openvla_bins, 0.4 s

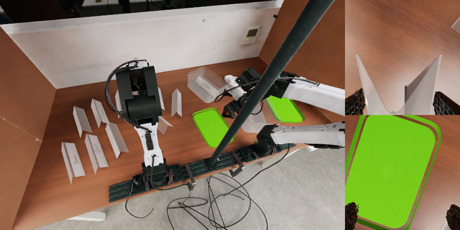R 277 -19 684, -28 36 89, 78 -45 43, 82. L -126 -21 731, 1 66 75, 73 -52 45, 61. Camera 667, 0 -61 -79

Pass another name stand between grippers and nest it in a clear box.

91 132 130 136 103 102 234 155 116 130 129 113 108 163
